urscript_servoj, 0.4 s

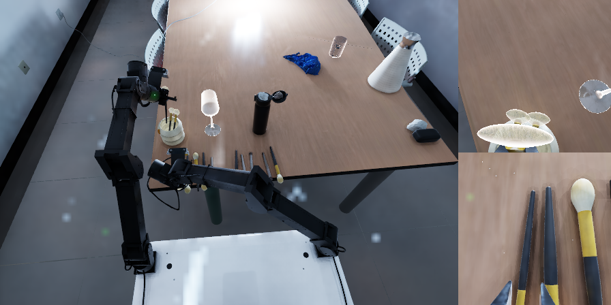R joints 66 148 134 -53 35 61, 320 189 51, 64 7 -77, 0 -100 -9, 19. L joints -4 129 141 -60 14 16, 563 229 224, 61 -28 -74, -42 -91 1, 7. Camera -179 22 881, 57 -3 -82, -8 -100 -2
servoj([1.1529, 2.5794, 2.3454, -0.9277, 0.6040, 1.0640]) # right
rq_move(200) # right
servoj([-0.0731, 2.2594, 2.4566, -1.0512, 0.2386, 0.2817]) # left
rq_move(233) # left

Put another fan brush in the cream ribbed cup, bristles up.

servoj([1.1498, 2.5895, 2.3479, -0.9192, 0.6029, 1.0593]) # right
rq_move(203) # right
servoj([-0.0725, 2.2343, 2.3871, -1.0044, 0.2402, 0.2821]) # left
rq_move(255) # left
